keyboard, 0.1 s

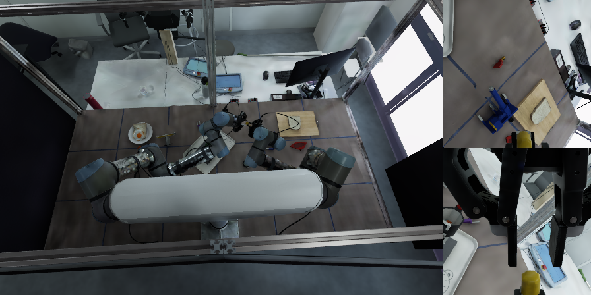R 186 1283 763, -45 52 72, 39 -61 69, 19. L 147 1239 750, 51 77 38, 40 -61 69, 31. Camera 1651, 0 91 42, 100 0 0

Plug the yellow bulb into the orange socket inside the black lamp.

R> x19 L> d1 f1 x1
